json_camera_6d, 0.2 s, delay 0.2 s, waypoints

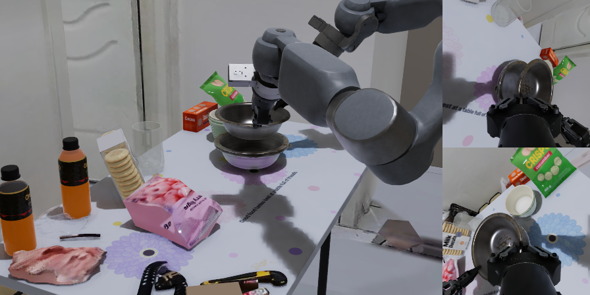R 144 -103 1483, -60 74 30, 68 27 69, 7. L 79 -52 1353, -10 40 91, 1 -92 40, 6. Camera 575, 0 -93 -37
{"right": {"position": [0.144, -0.103, 1.483], "rotation": [-0.427, -0.616, 0.662, 0.677, 0.267, 0.686], "gripper": 0.007}, "left": {"position": [0.079, -0.052, 1.353], "rotation": [-0.995, -0.045, -0.089, 0.005, -0.916, 0.400], "gripper": 0.006}}

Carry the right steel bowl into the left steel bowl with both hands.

{"right": {"position": [0.142, -0.059, 1.490], "rotation": [-0.428, -0.615, 0.663, 0.680, 0.264, 0.684], "gripper": 0.000}, "left": {"position": [0.075, -0.008, 1.359], "rotation": [-0.995, -0.044, -0.094, 0.001, -0.910, 0.414], "gripper": 0.000}}
